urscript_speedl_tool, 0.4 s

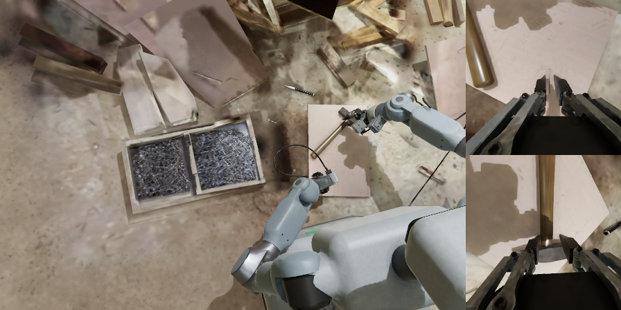R 518 1483 386, -35 93 8, -71 -32 62, 37. L 420 1493 128, 50 84 22, 41 0 -91, 14. Camera 1525, 0 99 16, 100 0 0

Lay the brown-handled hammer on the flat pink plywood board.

speedl(in_tool([0.003, 0.008, -0.033, -0.01, -0.01, 0.01]), a=5) # right
rq_move(123) # right
speedl(in_tool([0.007, 0.000, -0.027, 0.00, -0.01, 0.01]), a=5) # left
rq_move(180) # left
